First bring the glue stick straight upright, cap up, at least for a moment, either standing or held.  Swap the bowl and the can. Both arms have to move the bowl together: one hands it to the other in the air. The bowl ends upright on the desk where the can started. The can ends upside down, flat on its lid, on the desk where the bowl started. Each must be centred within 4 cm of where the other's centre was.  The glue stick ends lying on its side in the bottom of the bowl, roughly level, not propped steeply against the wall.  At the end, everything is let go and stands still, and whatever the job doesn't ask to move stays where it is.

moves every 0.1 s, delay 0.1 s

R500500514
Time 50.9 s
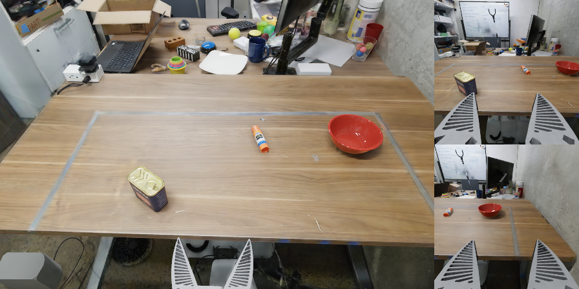C546 R630624305503539592600497498119e606571143 L496623306502539592600499498119e508571144

R500500527
R499497547501500500494
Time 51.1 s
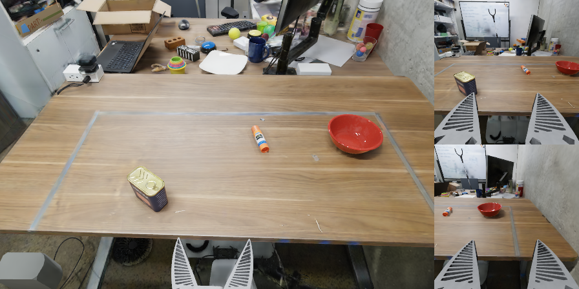C546 R630625308503540592600497498119e607576146 L496623306502539592600499498119e508571144

R498496561501500500494
R491495570502500500489
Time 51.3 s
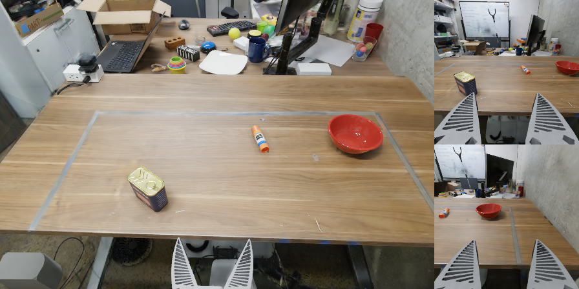C546 R630625318503540592600497498114e608588154 L496623306502539592600499498119e508571144

R484496572502500500492
R476498569500498499489
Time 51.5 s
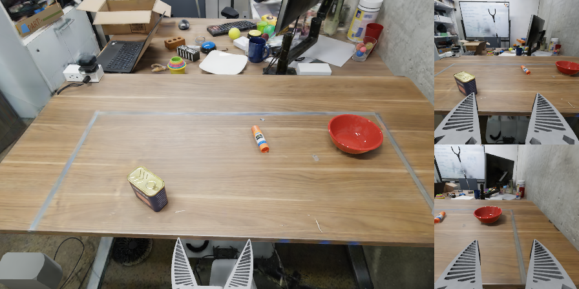C546 R628626331503540592600497498106e610603169 L496623306502539592600499498119e508571144

R469498566499496499492
R461499561498494499488
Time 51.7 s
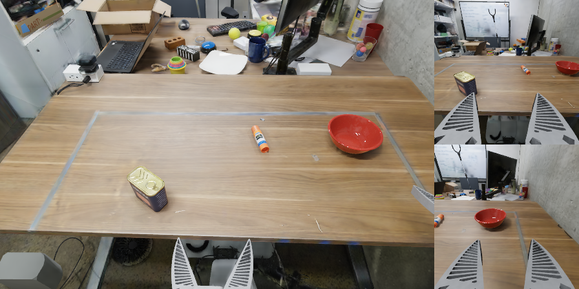C546 R622627344501541591600497500098e611612185 L496623306502539592600499498119e508571144

R456501556496494499492
R450503549496493499489
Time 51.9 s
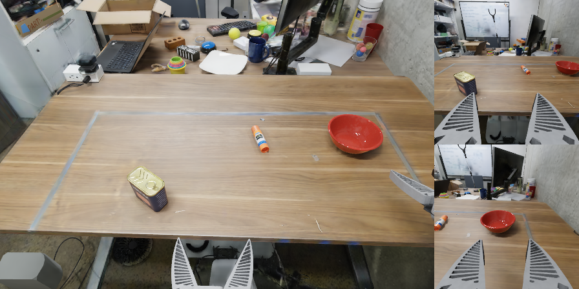C546 R613628356497543590600497505089e611617200 L496623306502539592600499498119e508571144

R446503544496493499492
R444505540495492499488
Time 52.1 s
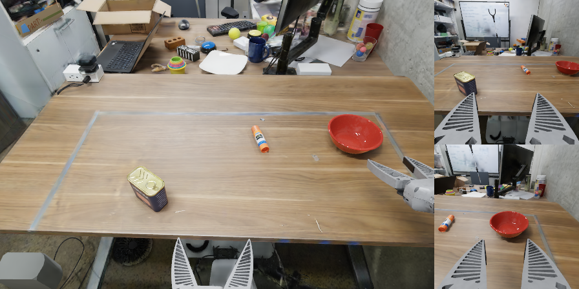C546 R602630365493547588599497510081e609618213 L496623306502539592600499498119e508571144

R442505538495492499492
R441505537495492499489
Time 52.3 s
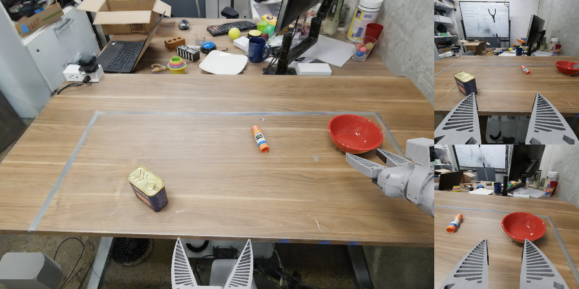C546 R590632373488550586599496516072e606618224 L496623306502539592600499498119e508571144

R440505537494491500492
R440505537495491500494
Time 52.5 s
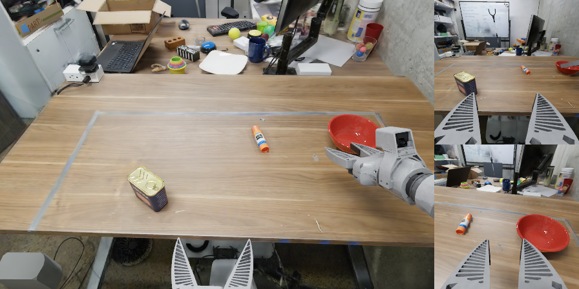C546 R578634380483554582597497522064e603615234 L496623306502539592600499498119e508571144

R437504536495491500500
R436504536496492500500
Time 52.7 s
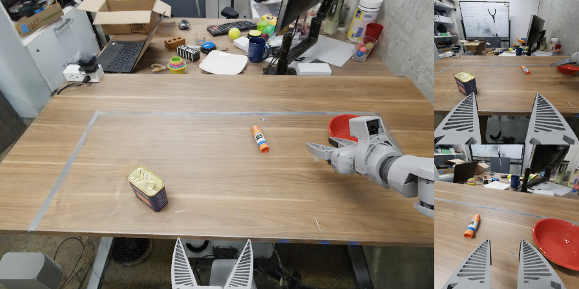C546 R567637387478558579596497528060e599611244 L496623306502539592600499498119e508571144

R436502536497492501500
R443501531498494501500
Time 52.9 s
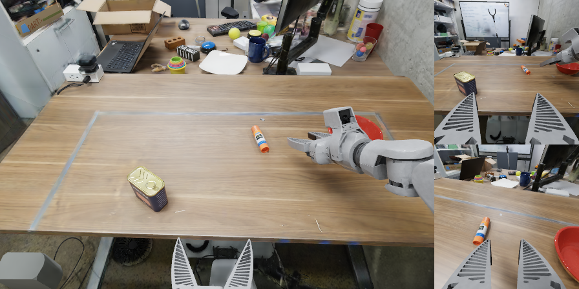C546 R554639394474560575594499533060e595606252 L496623306502539592600499498119e508571144

R451499527499495500500
R463499519499497500500e492478524
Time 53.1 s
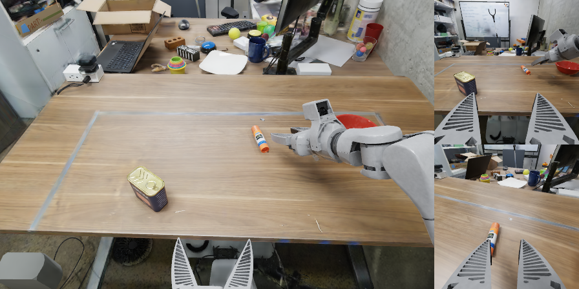C546 R544640400471562573593499537060e591601259 L496623306502539592600499498119e508571144

R474498514e497484519
R491497510
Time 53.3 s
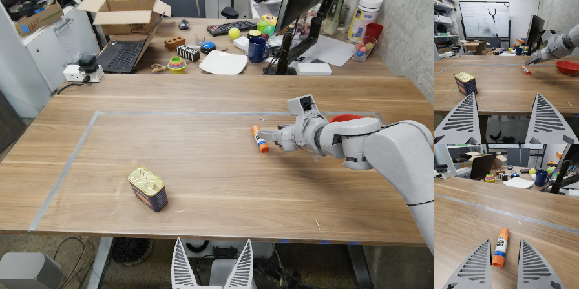C546 R536640403469562572592501539060e589597263 L496623306502539592600499498119e508571144

R497497504
R497498501
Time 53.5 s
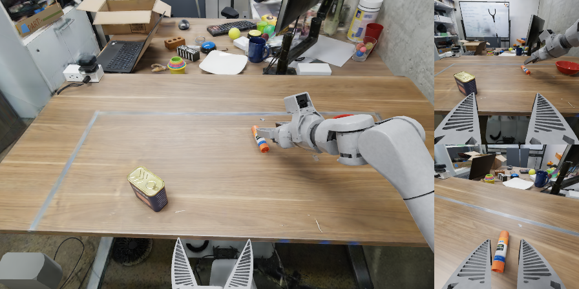C546 R536640405470562572592500538060e589595265 L496623306502539592600499498119e508571144

R497499500
R497499500
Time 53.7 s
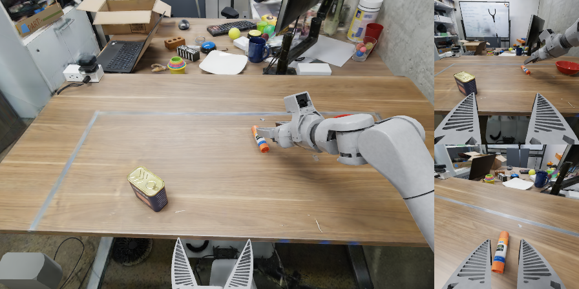C546 R536640405470562572592500538060e589595265 L496623306502539592600499498119e508571144

R498499500
hold
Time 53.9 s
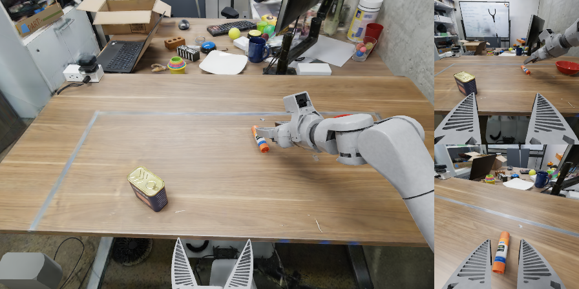C546 R535640405470562572592500539059e589595265 L496623306502539592600499498119e508571144

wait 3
R497507500500499500500
R493514500
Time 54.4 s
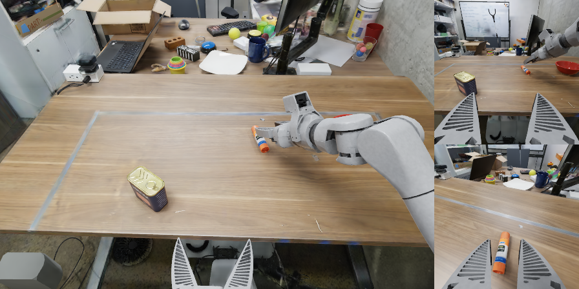C546 R535640405470562572592500539059e589595265 L496623306502539592600499498119e508571144

R493521505 Le478497498
R493524509 Le472496498
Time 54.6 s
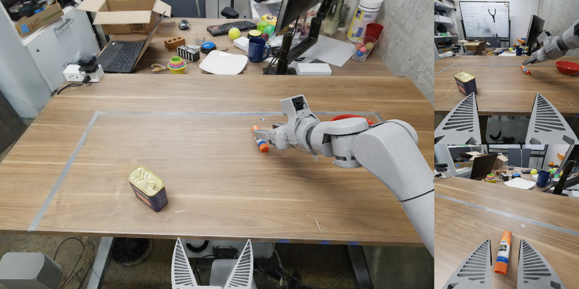C546 R533643405469562572592500539059e589595265 L496623306502539592600499498119e507571144

R494521511e504494510 L502501499
R495517511e505493512
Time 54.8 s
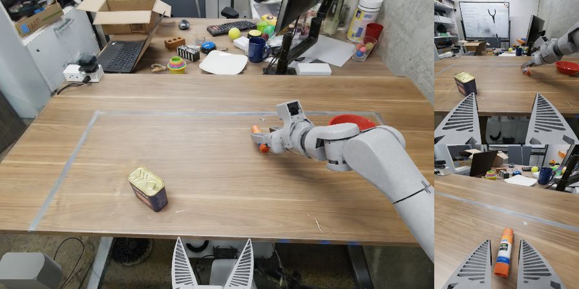C546 R531649407469562572592500540059e589594266 L496623306503539592600499498119e503570143

R504511512
R502508508 Le477496500
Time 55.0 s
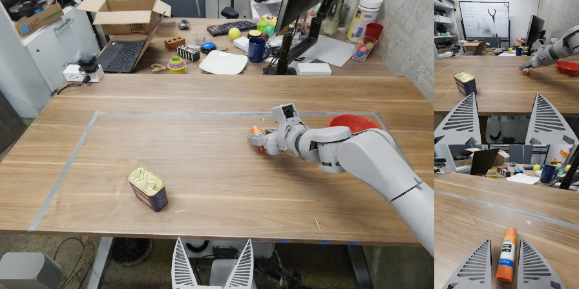C546 R530652409469562572592500540059e589592268 L496623306503539592600499497119e502570143

R500504504500499500460 Le476496500
R499501501500499500460 L503501500
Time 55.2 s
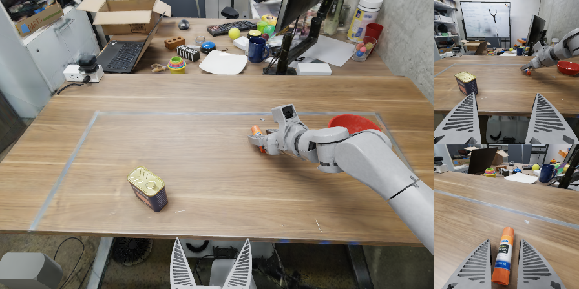C546 R530653410469562572592500539049e589591269 L496623306502539592600499498119e499569143

R501500501500500500463
R501501500500500500475
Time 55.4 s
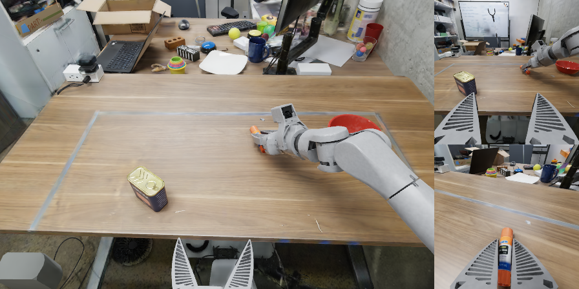C546 R530653410469562572592500540026e589591270 L496623306503539592600499497119e498569143

R501501500500500500476e507502503
R501501500500500500476e508502503 Le488498500
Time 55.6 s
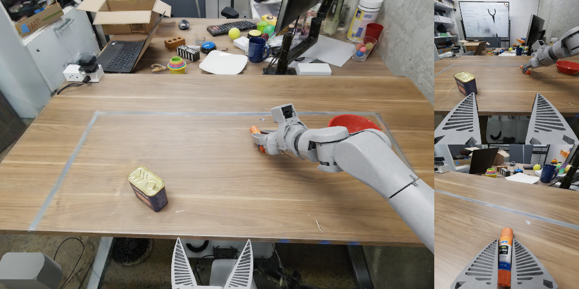C546 R529653410468562572592500540026e590591270 L496623306503539592600499498119e497569143

R507490503 Le489498500
R502480500501500500490
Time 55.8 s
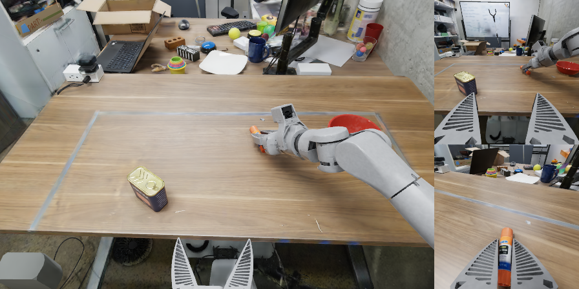C546 R530653410468562572592500540026e591591270 L496623306503539592600499498119e496569143

R504463497507500502490
R508456492511500504490
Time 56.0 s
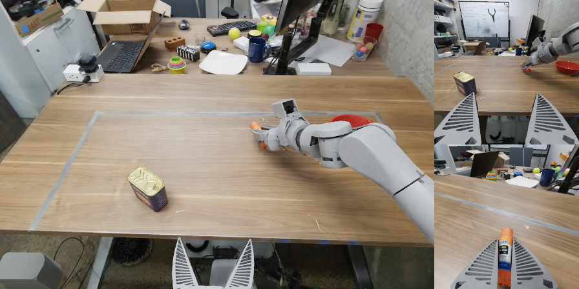C546 R530646411468560574592499540026e592593269 L496623306503539592600499498119e495569143

R516456483516500505490 L492503504501502500500
R520455477520501505490 L485506509501504500500
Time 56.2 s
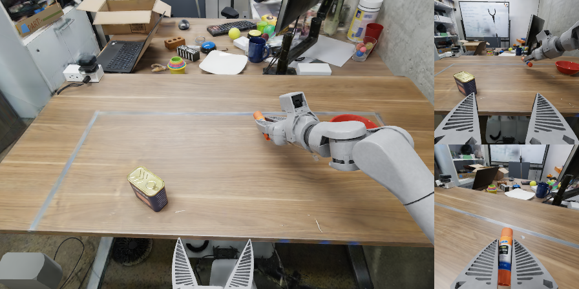C546 R533635410467551580592498540026e596599264 L495623306503539592600499497119e494569144

R521455470524500506490 L476509518503508499500
R522454467526500507490 L467513524504510498500
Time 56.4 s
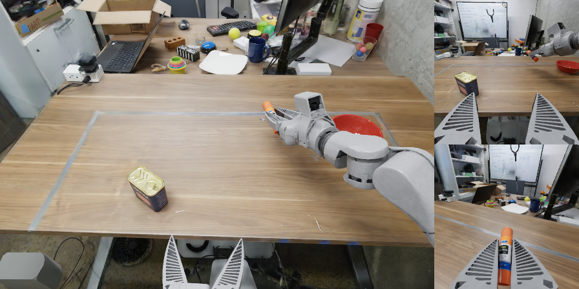C546 R538623406467535587592494538026e603607255 L491625308507538592600499493119e492572145

R522461467526500507490 L460516529505512498500
R519465468525500507490 L457515533506513499500
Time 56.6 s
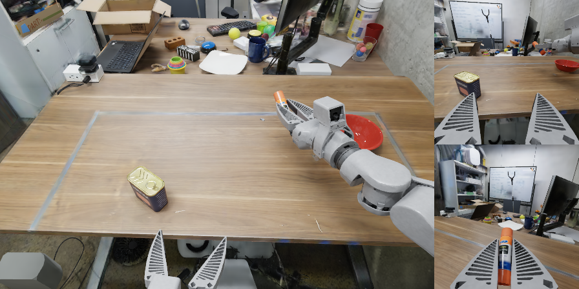C546 R544611401466515593593491535026e611614244 L483629313514536592599497486119e486578150

R518468469523501507490 L457514533506513499500
R517469471523501507490 L459512532506512499500
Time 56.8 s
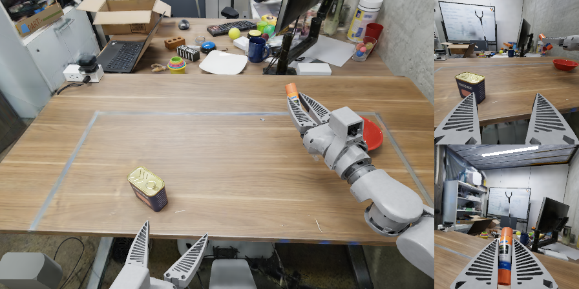C546 R549602396467496594594488532026e616617237 L474633318523532592597497476119e478585158

R518470472522501507490 L461511530506511500500
R520469473522501507490 L463509528506510500500
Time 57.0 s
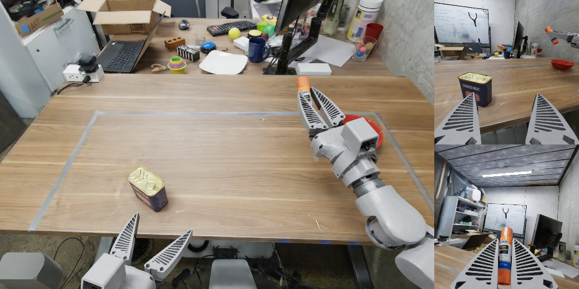C546 R553593390469478592595485528026e618618232 L466637324532529590595497468119e470590168

R522465473523502508490 L465507525505509499500
R525461472524502508490 L467506524505508499500
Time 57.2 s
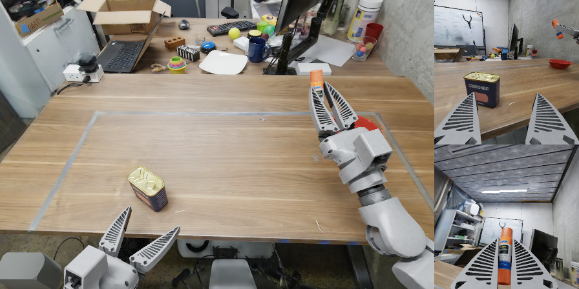C546 R558585384471461588596484524026e619618232 L459640329538526589592497461119e464593177

R527454471524502509490 L470505523505507500500
R531450472524503509490 L474505521504506500500
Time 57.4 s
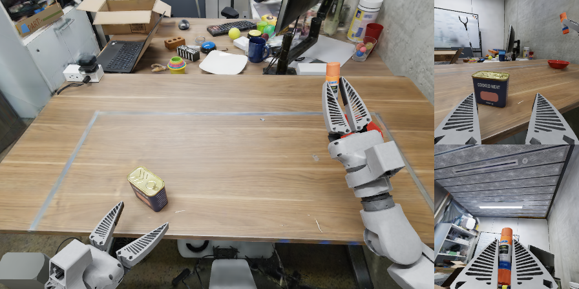C546 R562577377474445579597484520026e618617235 L453642333544523587590497456119e459595187

R531454477519503508490 L478502518504505500500
R529460481514502507490 L482500516504504500500
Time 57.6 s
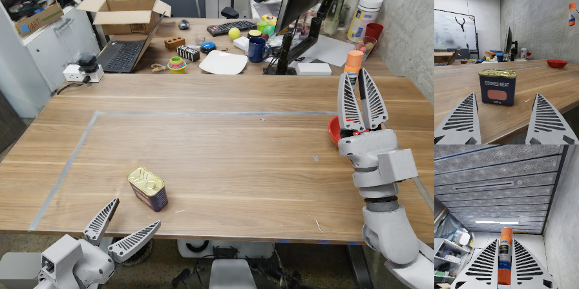C546 R567567371478431569598484515025e617616239 L448644336547521586588498452119e455596196

R523471486509501505490e498499504 L487498512503503500500e483490530
R518480491505501505490e499500500 L490498510e484487523
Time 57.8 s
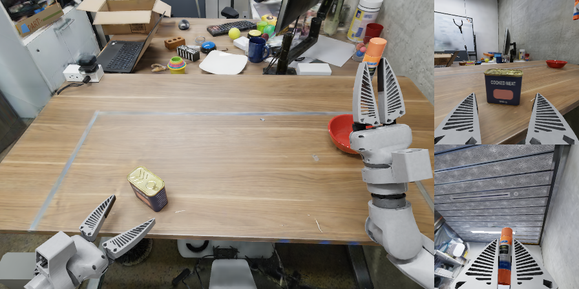C546 R572559367481424563598486512025e616616241 L446645338550519585586498450119e453596203

R510491495501500504490 L491499505
R507496498 L496497503
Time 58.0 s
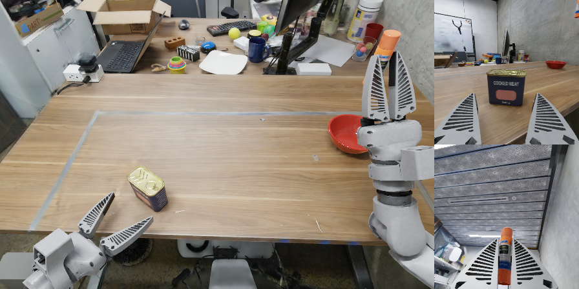C546 R574556365483422560598487511025e616615242 L444645339551518584586499449119e450593207

R505501500 L500498502
R505502501 L500498502
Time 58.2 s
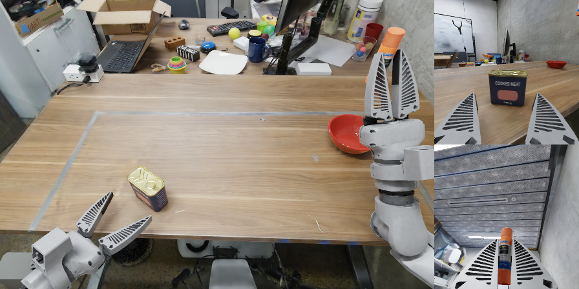C546 R574555365483422560598487511025e616616241 L444645340550518584586499449119e450593207

R505502501 L500498501
R505501501 L500498501
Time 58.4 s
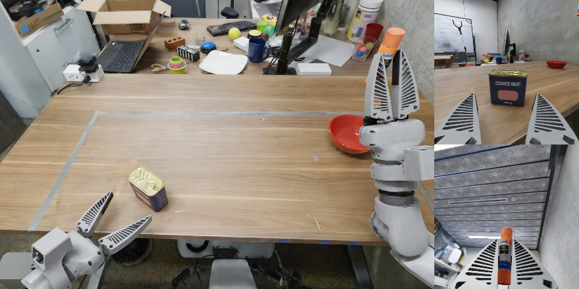C546 R575555365483422560598487511025e616616241 L444645340550518584586499449119e450593207

R503500501
R502501501
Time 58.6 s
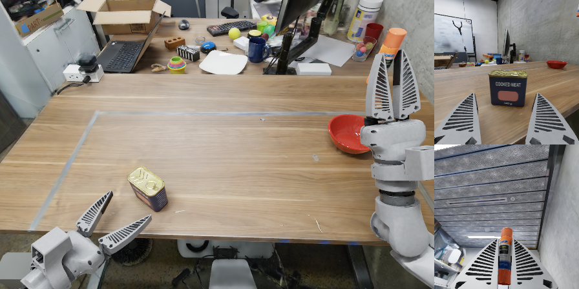C546 R575555365483422560599488512025e617616241 L443645340550518584586499449119e450593207

hold
hold
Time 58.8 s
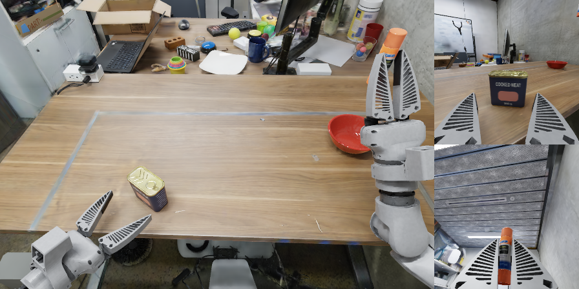C546 R576555365484422561599489512025e617616241 L443644340550518584586500449119e450593207

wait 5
R505511506496499499490 L507502509
R510522512492498497490 L513504518
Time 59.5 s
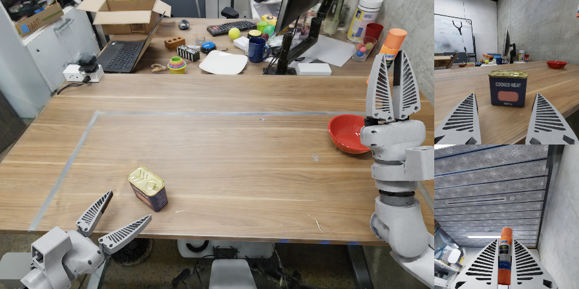C546 R576556366484423562599489512025e617616241 L444645341550518585586500449119e450593208

R515537519484496493490 L517505524
R518547524477494491490 L518504527e499501518
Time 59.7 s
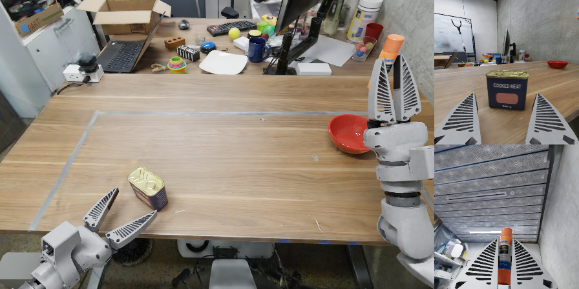C546 R579561370481428567598488515025e622616238 L447646344550518584586499449119e450594210

R517550521473494489490 L515502522e497499516
R517547520472494489490 L507499515
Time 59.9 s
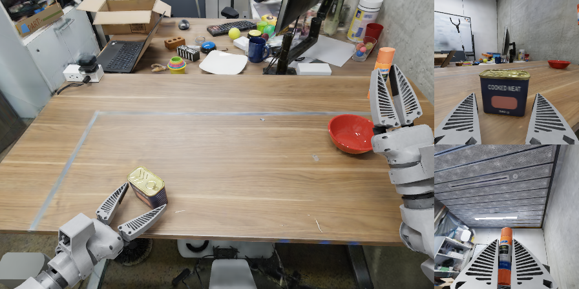C546 R583571375474443578597487522025e632617232 L451648349551519584586499449119e450594212

R517544518472494489490 L503499508501501500460
R516542517472494489490 L500499503501501500460
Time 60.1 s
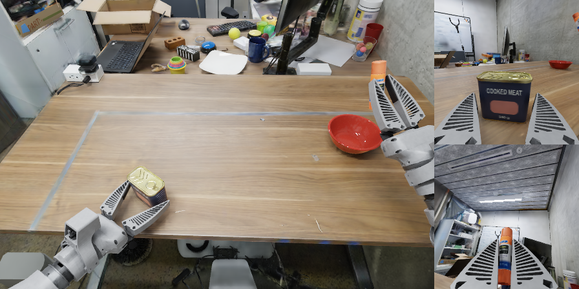C546 R587580381468462587595486529025e644614226 L453647352551518584586499449112e450594214

R515541516472494489490e539480502 L500500501500500500460
R515540517472494489490e531479515 L501500500500500500460
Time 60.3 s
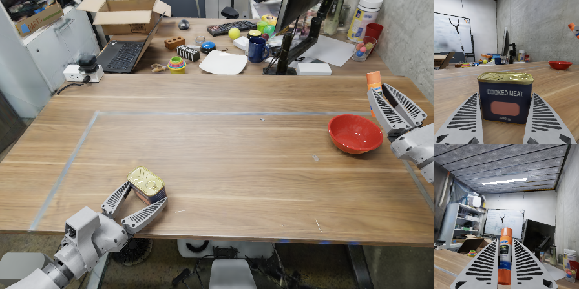C546 R591589385462483591593487536025e653610225 L452647352551518584586499448105e450594215

R515541517471495489490 L501500500500500500460
R518537520472496489490 Le496495501
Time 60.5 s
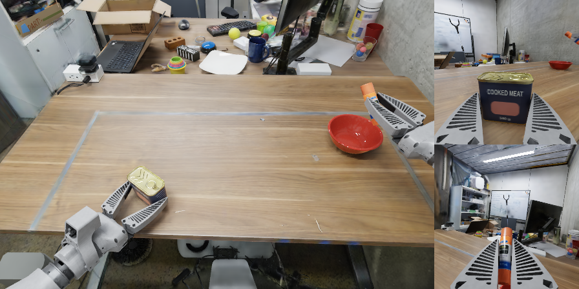C546 R593600389458506591590490542025e659606229 L453647352551518584586499449105e450594215

R522535523473497489490 Le495494501
R526536527474498490490 L497500499
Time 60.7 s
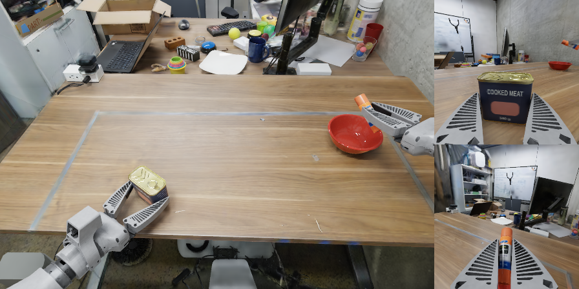C546 R596610392456528586588494547025e663601238 L453647353551518584586499448105e450594215

R524533527478498492490
R523526527483499493490
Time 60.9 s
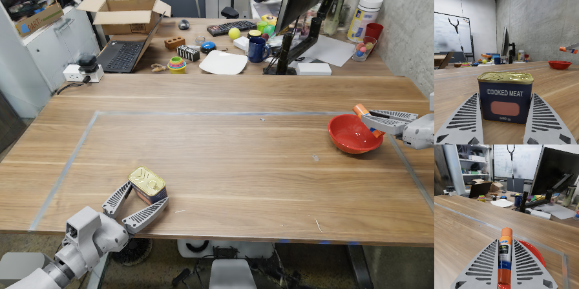C546 R601621396457547577587497550025e663595250 L453647352551518584586499448105e449593215

R516516522491500496490
R511508517497501499490
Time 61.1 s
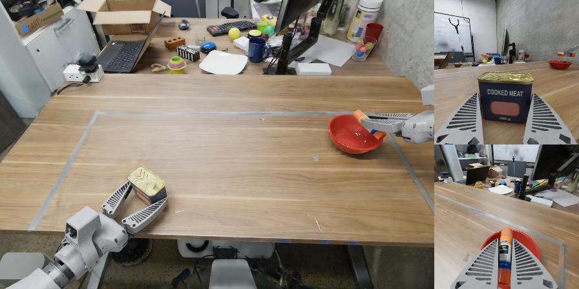C546 R605628400459557571586499550025e661591259 L453647352551518584586499448105e449593215

R504505508
R500500503
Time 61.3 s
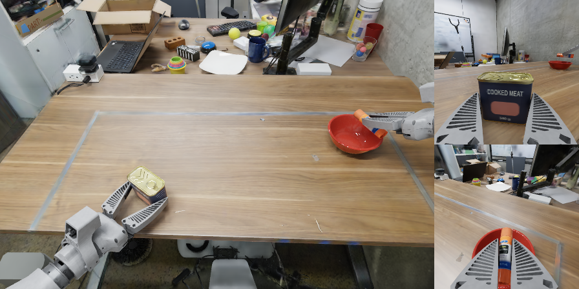C546 R607630403460559570587500550025e660590262 L453647352551518584586499448105e449593215

R498498501
hold
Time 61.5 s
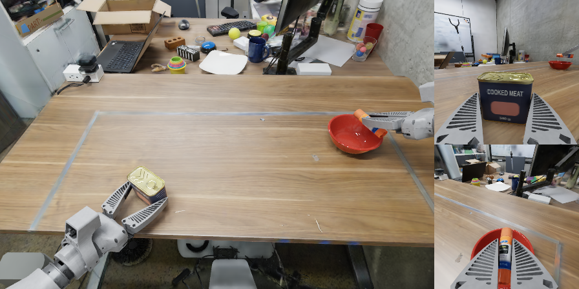C546 R608630403460558570587500550025e660590262 L453647352551518584586499448105e449593215

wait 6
R498509502 L500489500
R496518504 L500478500
